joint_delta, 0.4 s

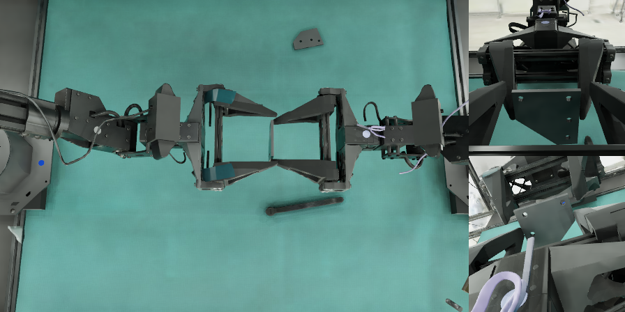R joints -1 -1 59 -3 -57 2, 3 -47 200, 0 100 -1, 100 0 0, 53. L joints 0 6 43 1 -49 1, 2 -28 222, -1 -100 1, -100 1 -2, 65. Camera -142 7 805, 20 2 -98, 1 -100 -2

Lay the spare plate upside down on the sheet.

R500500500500500500459 L501507499496499495500
